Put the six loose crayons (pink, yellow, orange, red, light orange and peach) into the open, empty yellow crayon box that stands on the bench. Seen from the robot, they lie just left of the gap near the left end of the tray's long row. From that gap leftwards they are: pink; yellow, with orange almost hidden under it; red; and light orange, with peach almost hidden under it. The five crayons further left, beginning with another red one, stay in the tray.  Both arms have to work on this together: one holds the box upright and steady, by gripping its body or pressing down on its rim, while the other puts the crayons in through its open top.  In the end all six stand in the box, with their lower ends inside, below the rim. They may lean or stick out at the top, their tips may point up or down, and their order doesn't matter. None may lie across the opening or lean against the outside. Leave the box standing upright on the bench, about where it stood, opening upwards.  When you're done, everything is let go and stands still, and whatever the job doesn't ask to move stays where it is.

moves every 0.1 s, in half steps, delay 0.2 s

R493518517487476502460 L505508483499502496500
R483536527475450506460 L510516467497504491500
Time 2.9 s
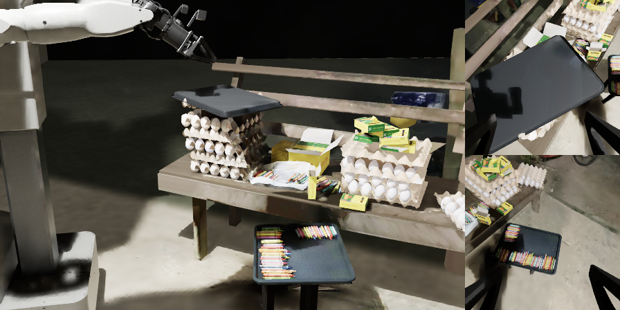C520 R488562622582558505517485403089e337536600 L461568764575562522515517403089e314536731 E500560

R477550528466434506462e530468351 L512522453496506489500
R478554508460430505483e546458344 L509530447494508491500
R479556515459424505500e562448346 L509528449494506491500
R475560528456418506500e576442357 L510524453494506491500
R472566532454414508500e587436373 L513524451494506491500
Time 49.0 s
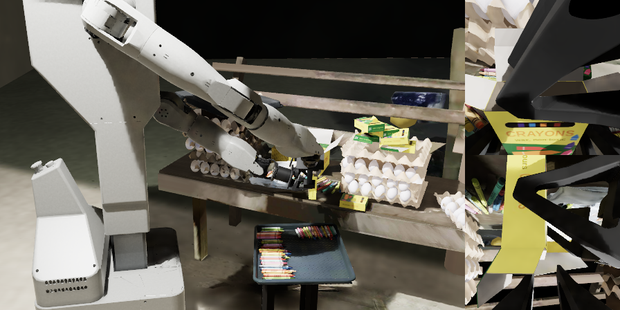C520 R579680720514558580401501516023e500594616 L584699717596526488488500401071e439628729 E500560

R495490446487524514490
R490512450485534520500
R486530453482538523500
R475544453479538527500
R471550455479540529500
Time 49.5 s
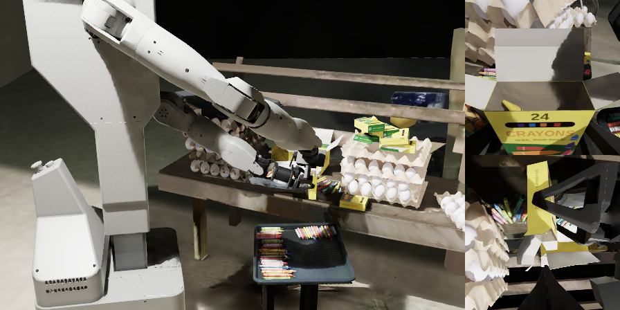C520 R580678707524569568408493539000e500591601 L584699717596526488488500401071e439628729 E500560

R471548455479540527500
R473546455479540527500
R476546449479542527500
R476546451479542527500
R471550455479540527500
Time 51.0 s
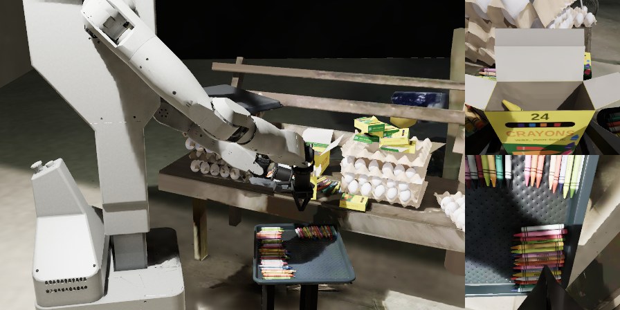C520 R565708672498600497502503600000e489606613 L584699717596526488488500401071e439628729 E500560

R459546481497510508500e491510494
R457544479e490510478
R466538484
R480532486
R480530497
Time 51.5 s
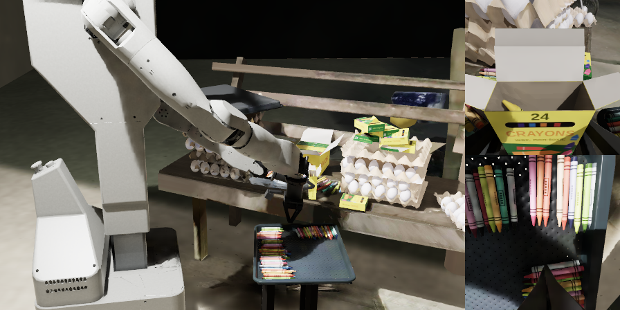C520 R554719669490599494509507599000e486609616 L584699717596526488488500401071e439628729 E500560

R482528501
R482526501
R481522505
R487516508
R491512505
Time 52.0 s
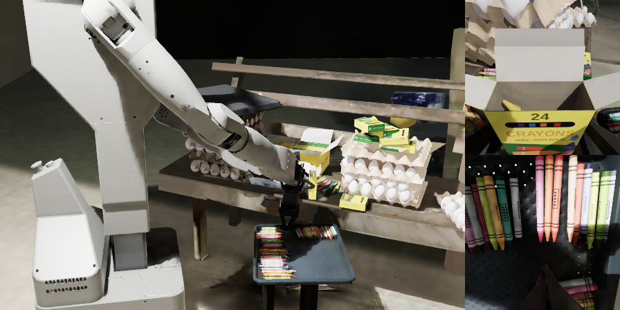C520 R551724668491599494510507599000e484610616 L584699717596526488488500401071e439628729 E500560

R495508503e506496501
R498504502e508496499
R502500500
R512494502
R510496502
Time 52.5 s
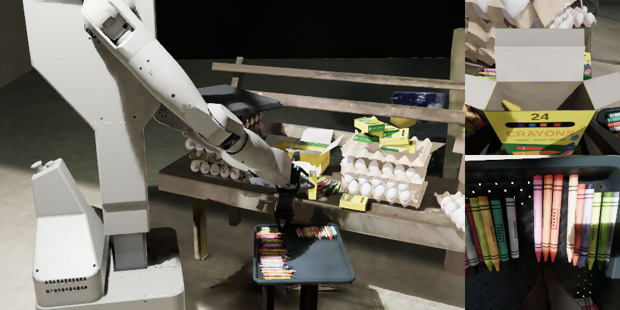C520 R548727669490599494509507599000e484611616 L584699717596526488488500401071e439628729 E500560

R506498501
R506498501
R506498499
R506498499
R506498501
R506498501
R506498501
R504500499
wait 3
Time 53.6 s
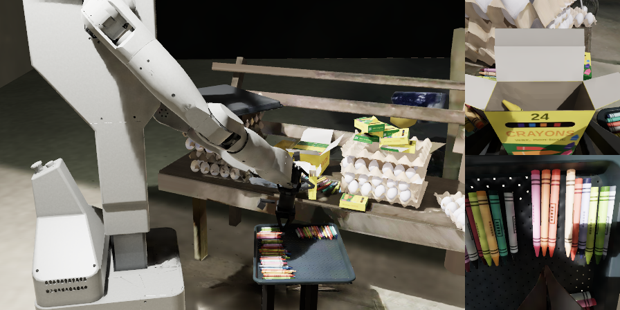C520 R549726669490599494509507599000e484611616 L584699717596526488488500401071e439628729 E500560

R502504498
R501508496
R501510496
R499510494
R498510500
R497510504
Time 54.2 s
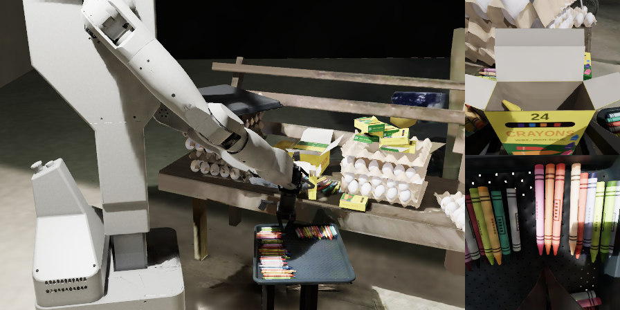C520 R550727667491599494510507599000e484611617 L584699717596526488488500401071e439628729 E500560

R495512505
R495512505
R495508505
R495506503
R497504504
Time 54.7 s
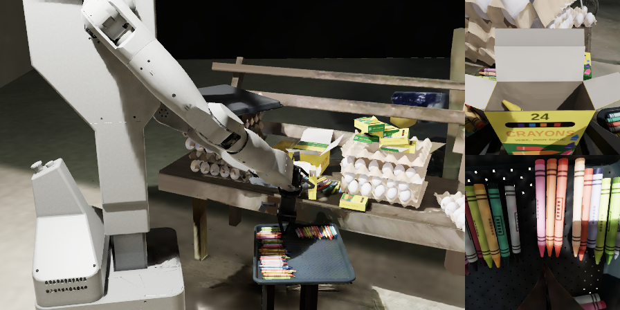C520 R550728667491599494511507599000e484611618 L584699717596526488488500401071e439628729 E500560

R495504503
R495504503
R497504504
R498504502
R495502503
R495502503
R496504501
R498504502
R498504500
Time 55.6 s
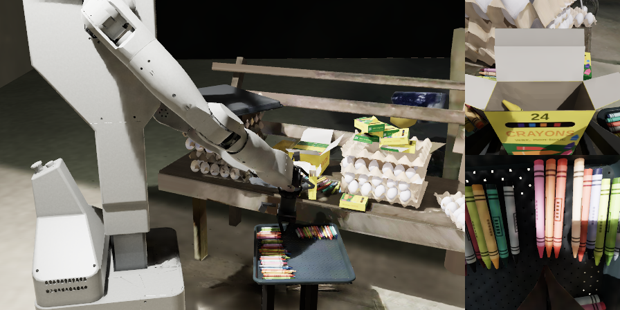C520 R550729667491599494511507599000e484611619 L584699717596526488488500401071e439628729 E500560

R496504501
R496504501
R498504502
R496504501
R495502503
R498502502
R498504500
R498504500
R496504501
R496502501
R496504501
R498504500
R496504501
R496508501
R496512501
R493516505
R491516507
R487512506
R485506504
R487506496
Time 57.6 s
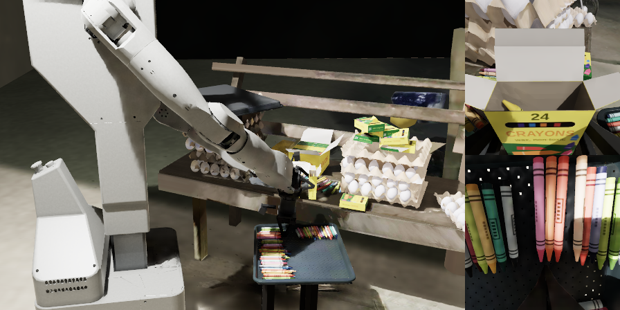C520 R550730668491599494511507599000e483611620 L584699717596526488488500401071e439628729 E500560

R483506495
R485508483
R488510478
R491508478
R491508482
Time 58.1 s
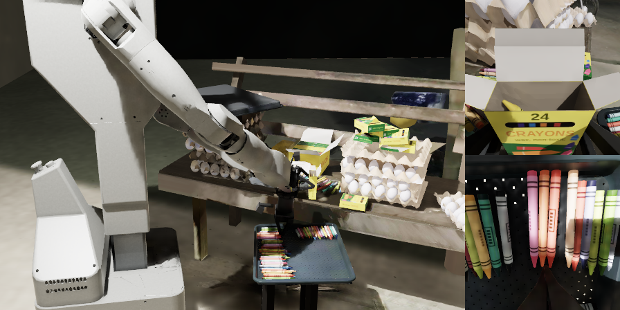C520 R548730669491600495509506599000e483611618 L584699717596526488488500401071e439628729 E500560

R506506477e511492494
R520502475e517488507
R522484479
R515466484
R492466499
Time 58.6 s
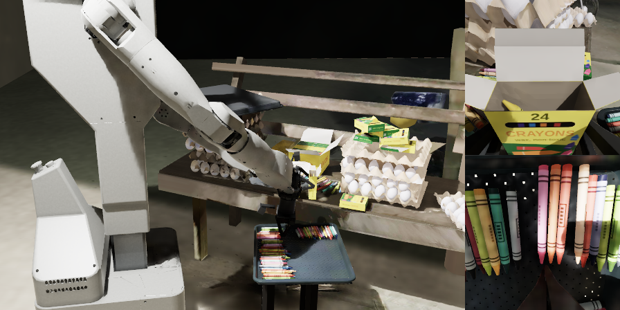C520 R550729664491599494510507599000e485610615 L584699717596526488488500401071e439628729 E500560

R484472499
R474488498498512500524
R468498499498524502524
R463516502499516504518
R464528498
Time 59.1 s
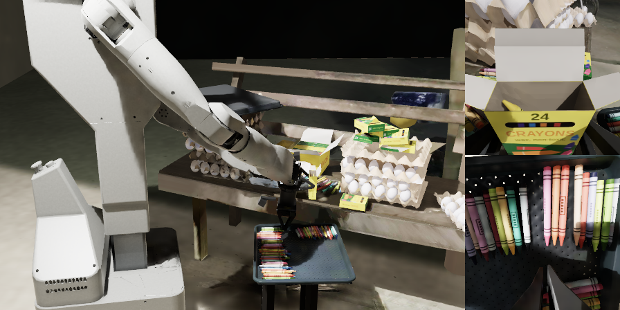C520 R549721666492599494518507598020e485609608 L584699717596526488488500401071e439628729 E500560

R472528499
R478526500
R484522501
R483520505
R485514508
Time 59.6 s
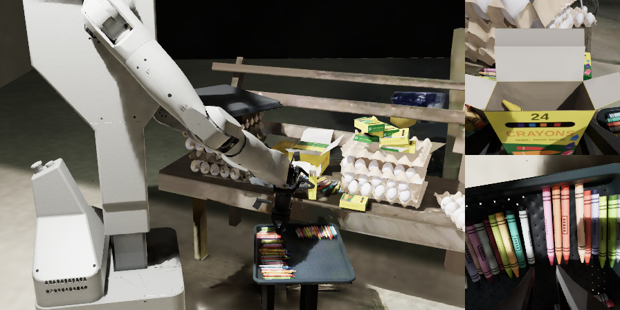C520 R544725665490599494520508598022e482611607 L584699717596526488488500401071e439628729 E500560

R489510504
R491508503
R493506503
R491506503
R491506503
R494506501
R494506499
R494508501
R494506501
R493506503
R494506501
R494506499
R494506501
R494506499
R494506501
R496504501
R496504499
R496504501
R496504499
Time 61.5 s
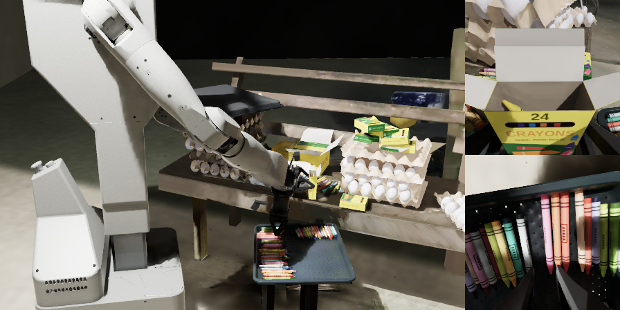C520 R543727665490599494520508598022e482611609 L584699717596526488488500401071e439628729 E500560

R496504499
R496504499
R496506499
R496506497
R498504498
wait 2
R504504503500498500477
R509504506500496500477
R519502509500494500490
R522498514500494498500
R532494517500494498500
R532494514500494498500
